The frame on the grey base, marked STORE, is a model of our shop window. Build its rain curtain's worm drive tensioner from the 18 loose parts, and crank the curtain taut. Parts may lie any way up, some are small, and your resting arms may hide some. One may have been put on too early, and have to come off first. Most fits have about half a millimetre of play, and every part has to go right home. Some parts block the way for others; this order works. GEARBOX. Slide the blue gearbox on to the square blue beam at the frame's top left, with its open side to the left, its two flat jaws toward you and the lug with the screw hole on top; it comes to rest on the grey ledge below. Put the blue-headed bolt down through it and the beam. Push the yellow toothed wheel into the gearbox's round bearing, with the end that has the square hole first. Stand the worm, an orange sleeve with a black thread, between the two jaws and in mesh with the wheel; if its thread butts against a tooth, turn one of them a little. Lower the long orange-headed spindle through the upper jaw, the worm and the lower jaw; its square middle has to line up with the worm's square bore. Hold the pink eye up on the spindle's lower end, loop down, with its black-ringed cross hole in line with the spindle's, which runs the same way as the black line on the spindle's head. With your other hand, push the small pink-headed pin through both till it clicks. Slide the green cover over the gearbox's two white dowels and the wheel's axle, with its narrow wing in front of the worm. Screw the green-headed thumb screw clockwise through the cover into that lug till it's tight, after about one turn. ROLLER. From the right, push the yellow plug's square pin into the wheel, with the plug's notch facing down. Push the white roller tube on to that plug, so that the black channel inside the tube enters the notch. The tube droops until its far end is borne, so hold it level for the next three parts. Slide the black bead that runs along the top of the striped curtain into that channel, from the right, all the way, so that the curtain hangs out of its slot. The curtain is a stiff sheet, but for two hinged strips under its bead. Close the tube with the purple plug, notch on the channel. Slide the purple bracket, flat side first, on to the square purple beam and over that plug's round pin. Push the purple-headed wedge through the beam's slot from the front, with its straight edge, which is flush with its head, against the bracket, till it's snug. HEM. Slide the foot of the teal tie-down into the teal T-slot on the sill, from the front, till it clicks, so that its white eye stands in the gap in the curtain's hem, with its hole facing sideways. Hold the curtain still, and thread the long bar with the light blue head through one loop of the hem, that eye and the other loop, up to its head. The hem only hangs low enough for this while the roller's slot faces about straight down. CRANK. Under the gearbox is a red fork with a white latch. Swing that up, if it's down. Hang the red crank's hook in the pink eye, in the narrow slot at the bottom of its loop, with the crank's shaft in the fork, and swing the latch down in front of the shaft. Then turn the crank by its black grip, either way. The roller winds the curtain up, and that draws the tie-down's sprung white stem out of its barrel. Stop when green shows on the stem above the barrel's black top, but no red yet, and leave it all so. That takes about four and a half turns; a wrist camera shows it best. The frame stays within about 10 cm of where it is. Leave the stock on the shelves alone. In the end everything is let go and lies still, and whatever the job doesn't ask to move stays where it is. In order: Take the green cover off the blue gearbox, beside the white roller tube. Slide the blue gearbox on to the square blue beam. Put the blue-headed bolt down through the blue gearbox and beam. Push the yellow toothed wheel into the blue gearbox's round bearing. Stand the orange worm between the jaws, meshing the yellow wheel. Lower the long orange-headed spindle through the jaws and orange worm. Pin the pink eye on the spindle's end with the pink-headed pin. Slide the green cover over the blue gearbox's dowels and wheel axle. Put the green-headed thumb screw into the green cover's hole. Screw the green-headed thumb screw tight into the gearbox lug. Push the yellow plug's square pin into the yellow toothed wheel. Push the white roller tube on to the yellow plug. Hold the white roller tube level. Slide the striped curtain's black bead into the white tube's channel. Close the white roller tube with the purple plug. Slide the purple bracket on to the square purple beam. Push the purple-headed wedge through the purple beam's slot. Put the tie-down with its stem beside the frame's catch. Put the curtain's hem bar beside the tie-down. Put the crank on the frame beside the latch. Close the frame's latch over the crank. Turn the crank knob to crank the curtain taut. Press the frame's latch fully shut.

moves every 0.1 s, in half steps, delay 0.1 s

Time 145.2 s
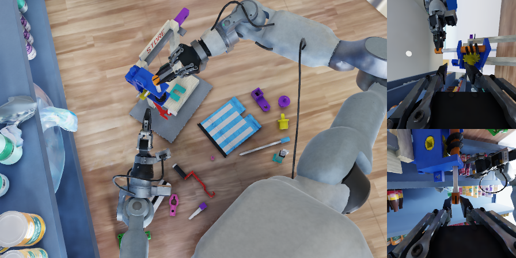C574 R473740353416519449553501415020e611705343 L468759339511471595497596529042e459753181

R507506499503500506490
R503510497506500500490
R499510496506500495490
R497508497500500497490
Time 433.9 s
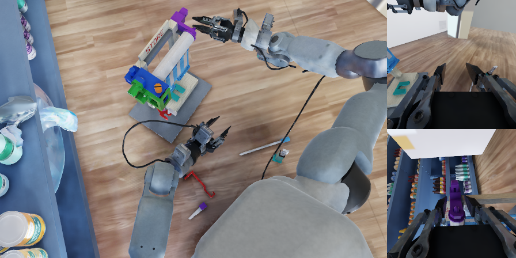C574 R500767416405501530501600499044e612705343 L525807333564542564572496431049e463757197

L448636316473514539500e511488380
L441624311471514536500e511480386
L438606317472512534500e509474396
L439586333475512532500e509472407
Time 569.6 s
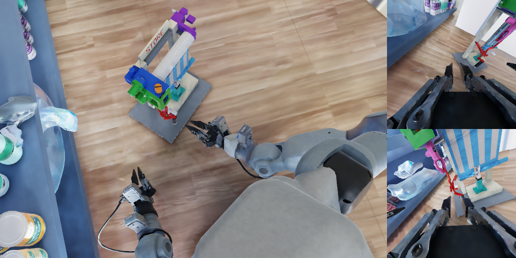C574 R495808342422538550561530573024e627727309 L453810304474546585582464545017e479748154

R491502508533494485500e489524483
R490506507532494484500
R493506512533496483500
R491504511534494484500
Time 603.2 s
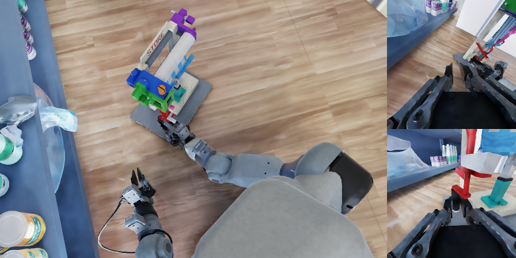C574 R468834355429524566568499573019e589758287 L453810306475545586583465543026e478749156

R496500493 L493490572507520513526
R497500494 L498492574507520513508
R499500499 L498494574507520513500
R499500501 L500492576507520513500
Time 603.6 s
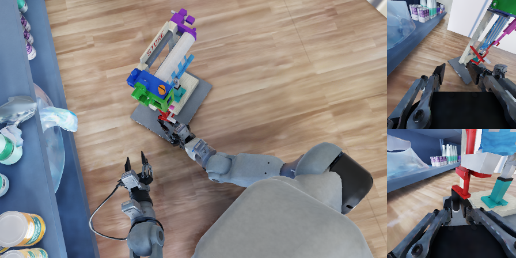C574 R468834355429524566568500574019e589758288 L452808320484539591592472529052e472752165

R499500501 L499494575505518514500
R500500503 L503494577507518513500
R501500504 L506494577507520513500
L506496577505520514500
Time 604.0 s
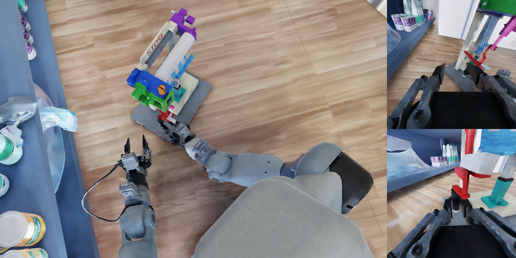C574 R468834355428524565567500574019e589758288 L453806335493533594597480515052e466755178

L506496577504520513500
Re501498513 L509498577505520511500
Re501498513 L510502575505520511500
L513508573504520510500
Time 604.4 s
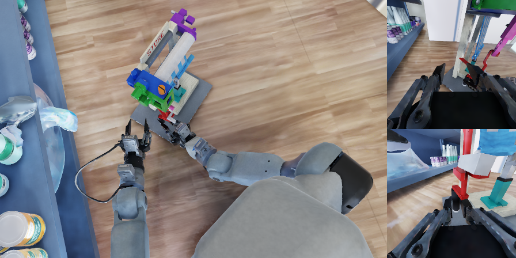C574 R468834356428524565567500574019e589758289 L455805350504529596599488500052e460756191

L511508564504518510500
L506508544503512509500
L507512534501510507500
L512514530500512506500
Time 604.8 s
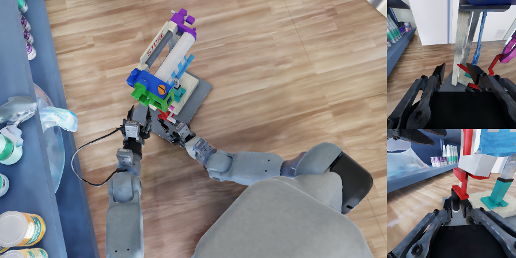C574 R468834356428524565567500574019e589757289 L457806360512527595599494489052e457755203

L510512529501512504500e479488542
L506510524501508504500e481488535
L506510519501506504500
L511506517500506503500
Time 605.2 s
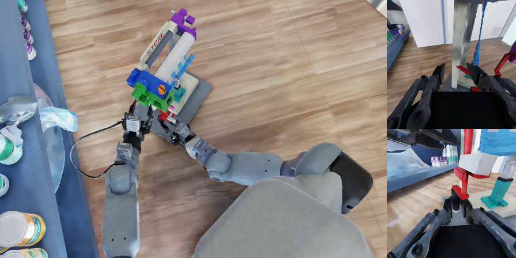C574 R468834356428524565567500574019e589757290 L459808365517526595599497483052e454753209

L508506514500506503500
L507504516500506503500
L507506516501506501500
L505504511e484488521
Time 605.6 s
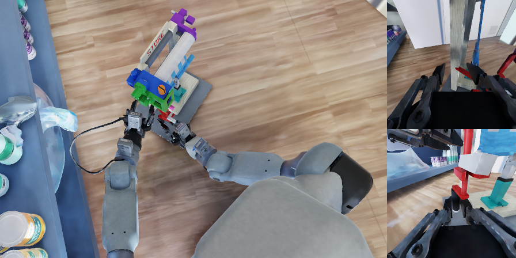C574 R468834356428524565567500574019e589757290 L460808367520526594598498479052e454752213

L503504506e486490511
L500504500
hold
hold
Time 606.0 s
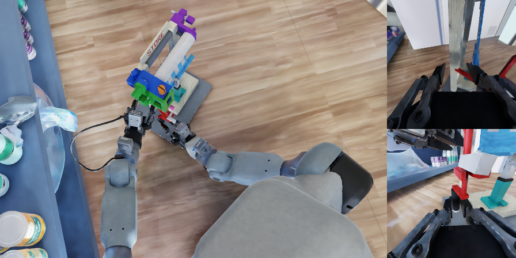C574 R468834356428524565567500574019e589757290 L461809368521526594598498479052e453751216

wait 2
L502504514500502503500
L506508527
L508504523
L508506517500504500500
L506508519e495488530
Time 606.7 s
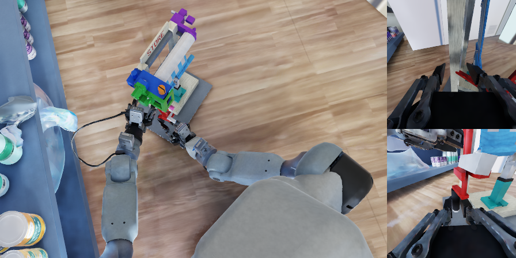C574 R468834356428524565567500574019e589757290 L462810372522526594597499477052e453750220

L506504524
L505504514
L504504510
L504504513500502500500
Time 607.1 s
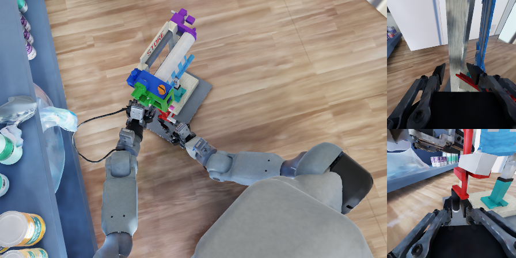C574 R468834356428524565567500574019e589757290 L462811375523527594597500477052e453749225

L507502516e495488524
L504502516e494488525
L504506513
L505502509
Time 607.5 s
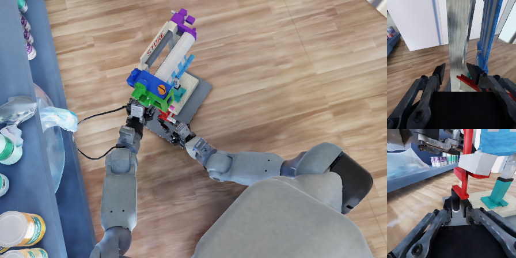C574 R468834356428524565567500574019e589757290 L463812377524526593597500475052e452748228

L504500504
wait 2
L503498503
L503498503
L501498501500502500460
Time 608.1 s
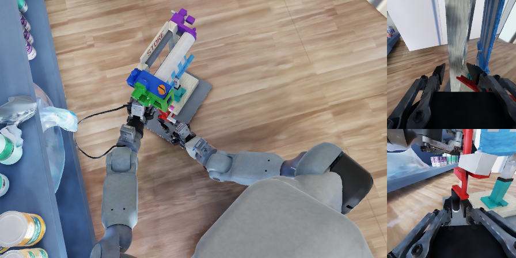C574 R468834356428524565567500574019e589757290 L463812378524526593597500475052e453747229

L500498500500502500460
L500500500500500500460
L500500500500500500469
L500500500500500500469
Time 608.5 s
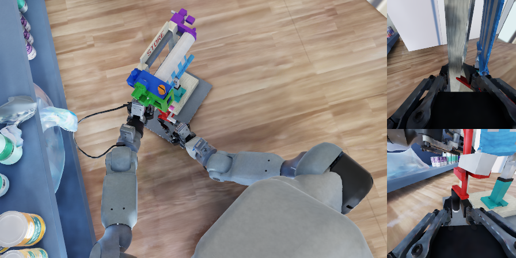C574 R468834356428524565567500574019e589757290 L463812378524527593597500475032e453747229

L500500500500500500469
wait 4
R497502494 L500502500
R495502489 L500504500
R492502483 L500506500
R494502481 L500506500
R494502476 L500506500
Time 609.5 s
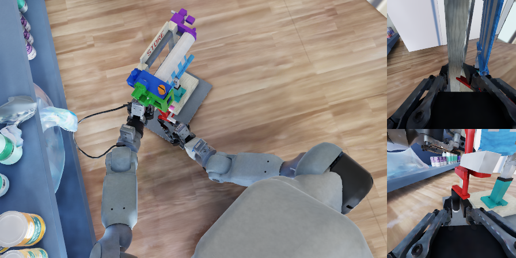C574 R468834355429524566568499573019e589758289 L463812378525526593597500475033e453747230

R495502472 L500506500
R494502473 L500506500e490494504
R494500476 L500506500e490494504
R494500479 L500506500
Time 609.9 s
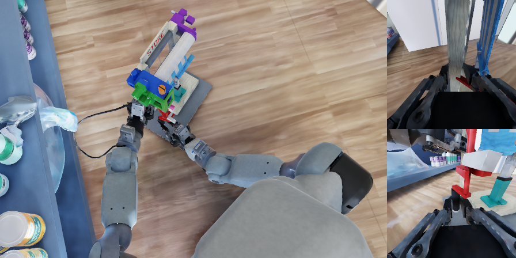C574 R468834355429524567569499573019e589758288 L463812378524525594597499475032e452747230

R494500479 L500504500
R494500479 L500504500
R494500479 L500504500
R494500479 L500504500
R494500479 L500504500
R494500479 L500504500
R494500479 L500504500
R494500479 L500504500
R494500479 L500504500
R494500479 L500504500
R486500480 L500504500
R481500480 L500504500
R489502477 L500504500
R499504473 L500504500
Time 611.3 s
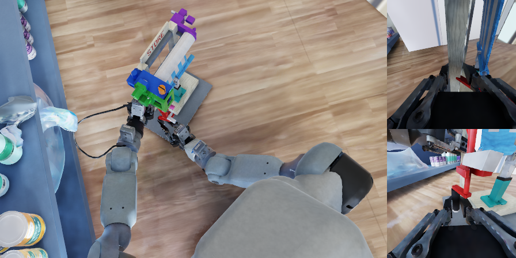C574 R468834355430524567569499573019e589758288 L463812378524526594597500475032e452746230

R491502476 L500504500
R481500477 L500504500
R489500474 L500504500
R498500472 L500504500
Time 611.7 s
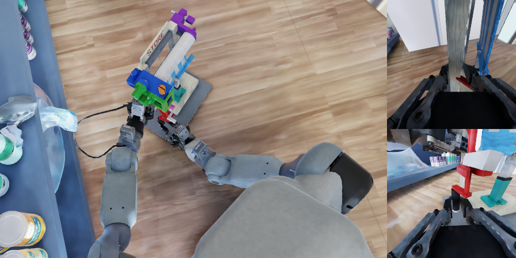C574 R468834354430524567569499572019e589758288 L463812378524526594597500475032e452746230

R498498472 L500504500
R492500474 L500504500
R488502487 L500504500
R482504492 L500504500
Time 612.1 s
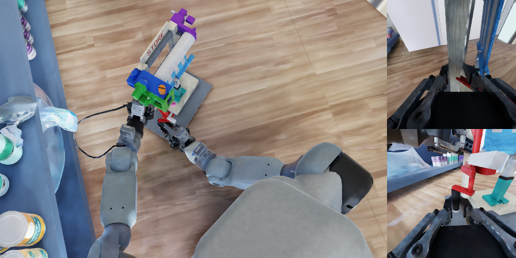C574 R468834352429524566568500573019e589758288 L463812378524526594597500475032e452746230

R483504491e490502510 L500504500
R493504487e501498510 L500504500
R501502483 L500504500
R501502483 L500504500
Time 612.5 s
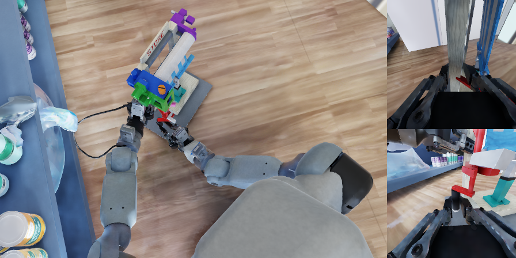C574 R467834352429524566568500573018e588758289 L463812378524526594597500475032e452746230

R498502486 L500504500
R496500487 L500504500
R496500487 L500504500
R496500487 L500504500
R495500489 L500504500
R496502490 L500504500
R496500490 L500504500
R496500493 L500504500
R496502493 L500504500
R496502493 L500504500
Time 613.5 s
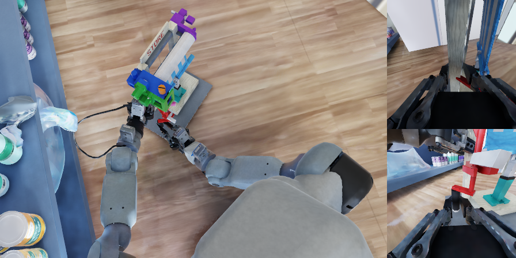C574 R467834352429524566568500574019e589758289 L463812378524526594597500475032e452746230

R497500494 L500504500
R497500494 L500504500
R496502496 L500504500
R497502497 L500504500
R496500498 L500504500
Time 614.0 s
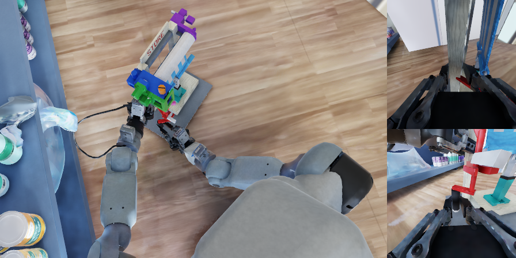C574 R467834351428524566568500574019e589758289 L463812378524526594597500475032e452746230

R496500498 L500504500
L500504500
L500504500
L500504500
L500504500
L500504500
L500504500
L500504500
L500504500
L500504500
R503502492 L500504500
R509502486 L500504500
R512502483 L500504500
R512502489 L500504500
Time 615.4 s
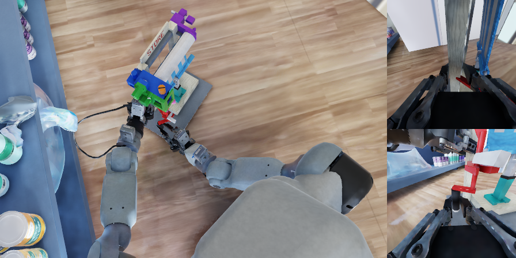C574 R468834349428524565567500574019e590757288 L463812378524526594597500475032e452746230

R512502492 L500504500
R513502491 L500504500
R514502489 L500504500
R516502491 L500504500
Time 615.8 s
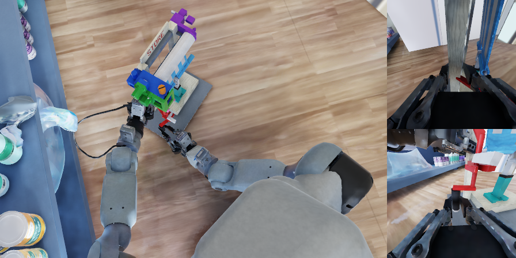C574 R470834347428524565567500574019e592757287 L463812378524526594597500475032e452746230

R511502495 L500504500
R507502499 L500504500
R506502500 L500504500
R506502500 L500504500
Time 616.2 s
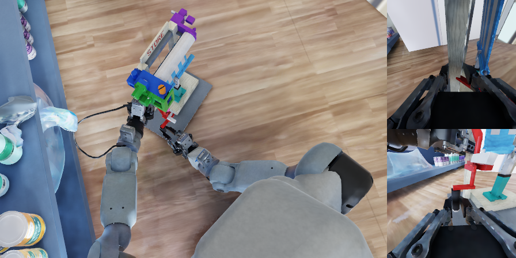C574 R470834346428524565567500574019e592757287 L463812378524526594597500475032e452746230

R506502500 L500504500
R504502502 L500504500
L500504500
L500504500
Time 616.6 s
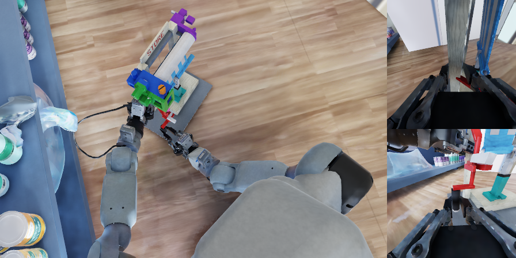C574 R471834346428524565567500574019e593757287 L463812378524526594597500475032e452746230

L500504500
L500504500
L500504500
L500504500
L500504500
R511500498 L500504500
R520500492 L500504500
R523500492 L500504500
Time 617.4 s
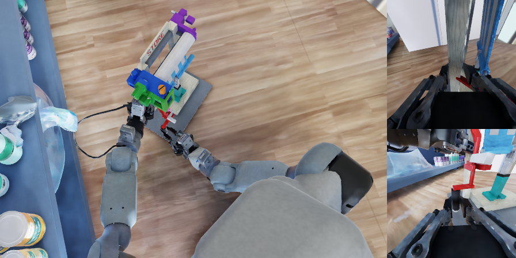C574 R472834345428524565567500574019e594756287 L463812378524526594597500475032e452746230

R516500496 L500504500
R514500500 L500504500
R516500502 L500504500
R518500502 L500504500
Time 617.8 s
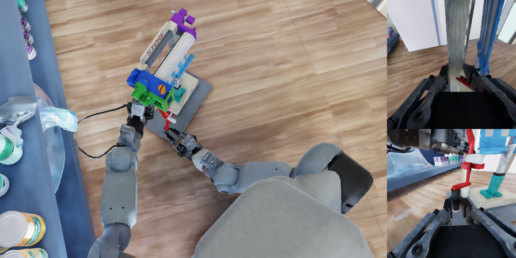C574 R475834345428524565567500574019e596756287 L463812378524526594597500475032e452746230

R520502503 L500504500
R517502503 L500504500
R514502503 L500504500
R508502503 L500504500
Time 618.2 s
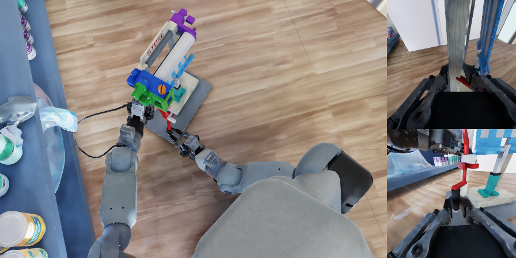C574 R477834345428524565567500574019e597755287 L463812378524526594597500475032e452746230

R506502503 L500504500
R506502503 L500504500
R506502503 L500504500
R506502503 L500504500
R506502503 L500504500
R504502502 L500504500
R504502502 L500504500
R503502503 L500504500
R503502503 L500504500
R503502503 L500504500
L500504500
L500504500
L500504500
L500504500
R511500506 L500504500
R520500509 L500504500
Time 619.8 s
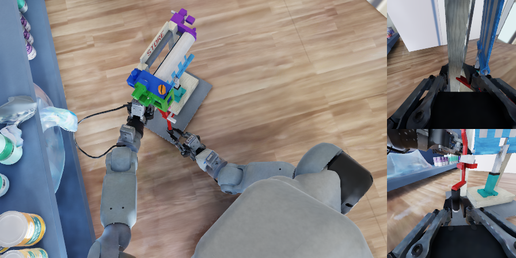C574 R477834345428524565567500574019e598755287 L463812378524526594597500475032e452746230

R525500515 L500504500
R521500516 L500504500
R516500517 L500504500
R515500519e507498493 L500504500
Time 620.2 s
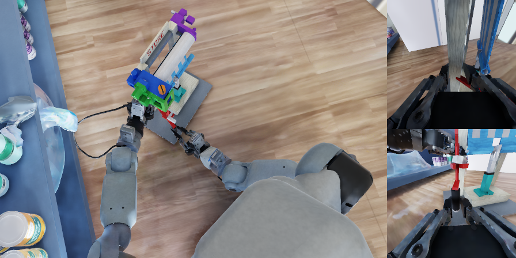C574 R482834347428524565567500574019e600754287 L463812378524526594597500475032e452746230

R511500517e503500489 L500504500
R509500519 L500504500
R508500520 L500504500
R508500526 L500504500
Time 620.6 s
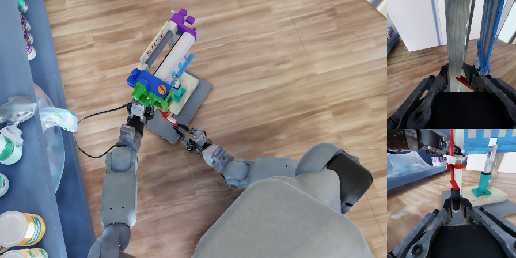C574 R483834349427524564566501575019e601753287 L463812378524526594597500475032e452746230

R508500523 L500504500
R505500517 L500504500
R502500511 L500504500
R502500511 L500504500
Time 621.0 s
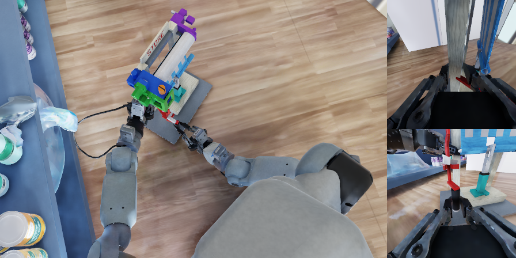C574 R483834350427524564566500575019e601753287 L463812378524526594597500475032e452746230

R502500511 L500504500
R502500511 L500504500
R501500510 L500504500
R501500510 L500504500
R501500510 L500504500
R501500510 L500504500
R501500510 L500504500
R501500510 L500504500
R501500510 L500504500
R503500509 L500504500
R501500521 L500504500
R500500533 L500504500
R497498541 L500504500
R494498544 L500504500
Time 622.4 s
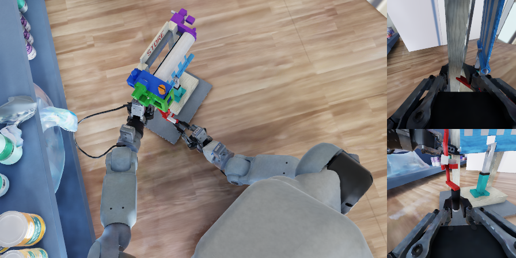C574 R483834353427524564566501575019e601753289 L463812378524526594597500475032e452746230

R487498539 L500504500
R485498531 L500504500
R484498524e485508492 L500504500
R488498517e488508487 L500504500
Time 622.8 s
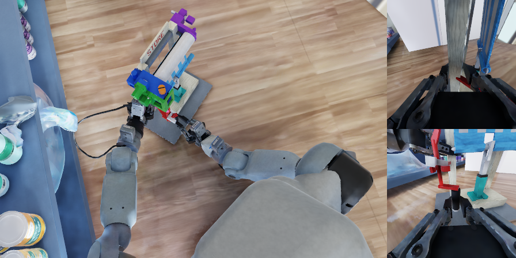C574 R481834358428524565567500574019e599754290 L463812378524526594597500475032e452746230

R488498511 L500504500
R486498511 L500504500
R481498512 L500504500
R480498511 L500504500
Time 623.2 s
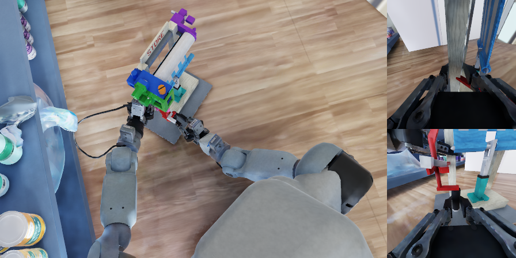C574 R480834360428524565567500574019e597755289 L463812378525526594597500475032e452746230

R486498508 L500504500
R490498504 L500504500
R491498503 L500504500
R491498503 L500504500
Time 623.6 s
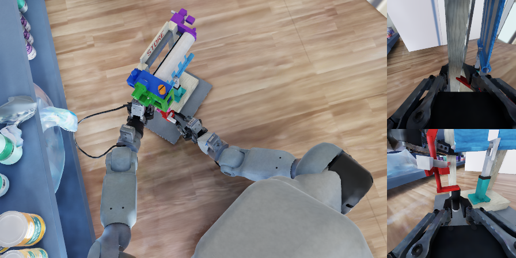C574 R479834360428524565567500574019e596755289 L463812378525526594597500475032e452746230

R491498503 L500504500
R491498503 L500504500
R493498501 L500504500
R494498503 L500504500
R494498503 L500504500
R493498501 L500504500
R493498501 L500504500
R493498501 L500504500
R494498503 L500504500
R484500504 L500504500
R474500505 L500504500
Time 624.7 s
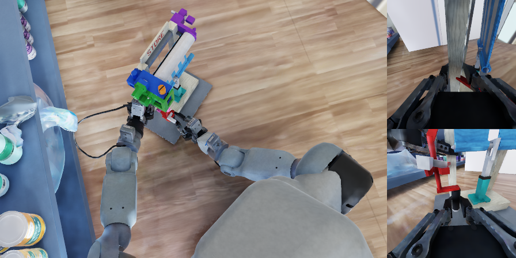C574 R478834360428524565567500574019e595756289 L463812378525526594597500475032e452746230

R466500502 L500504500
R465500497 L500504500
R466500490 L500504500
R471500486 L500504500
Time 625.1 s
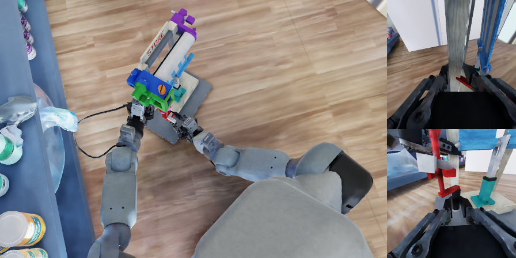C574 R474834361429524566568500573019e592757289 L463812378525526594597500475032e452746230

R472500485 L500504500
R472500479 L500504500
R474500478 L500504500
R474500475 L500504500
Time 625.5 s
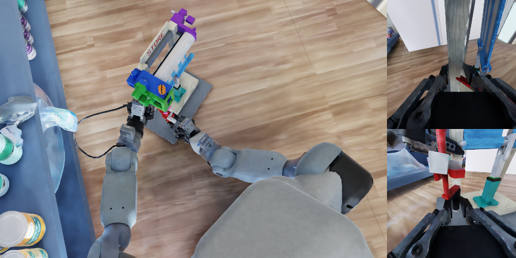C574 R472834360430524567569500573019e591757289 L463812378525526594597500475032e452746230

R474500475 L500504500
R475500477499494501490 L500504500
R479500478500494500490 L500504500
R481500480500494500490 L500504500
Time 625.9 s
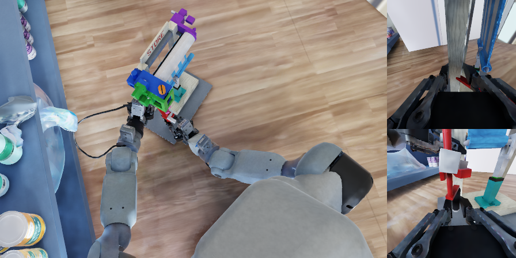C574 R471834360430524567569500573019e590758288 L463812378525526594597500475032e452746230

R481500480 L500504500
R481500480 L500504500
R482500481 L500504500
R482500481 L500504500
R482500481 L500504500
R482500481 L500504500
R482498481 L500504500
R482498481 L500504500
R482500481 L500504500
R482500481 L500504500
R479500487 L500504500
R476500495 L500504500
R482500487 L500504500
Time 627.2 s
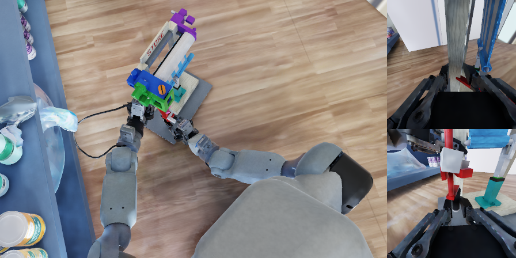C574 R471834360429524566568500573019e590758288 L463812378525526594597500475032e452746230

R489502477 L500504500
R486502485 L500504500
R478500494 L500504500
R482498487 L500504500
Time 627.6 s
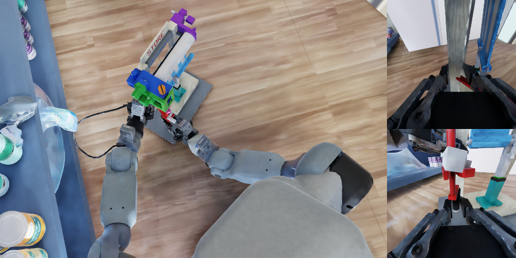C574 R470834359429524566568500573019e590758288 L463812378525526594597500475032e452746230

R488498478 L500504500
R491498478 L500504500
R485500484 L500504500
R478500491 L500504500
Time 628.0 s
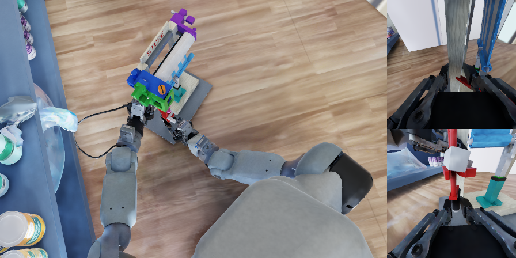C574 R471835359429524566568500573019e589758288 L463812378525526594597500475032e452746230

R476500495 L500504500
R481500488 L500504500
R486500483 L500504500
R488500484e503498509 L500504500
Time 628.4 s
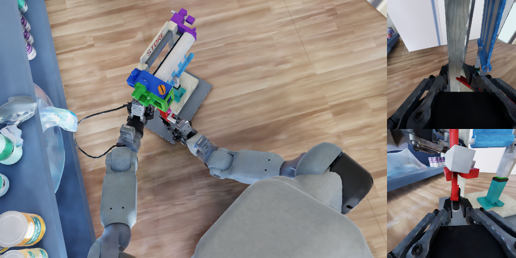C574 R470834359429524566568500573019e589758289 L463812378525526594597500475032e452746230

R488500484e503498509 L500504500
R486500485 L500504500
R486500485 L500504500
R486498485 L500504500
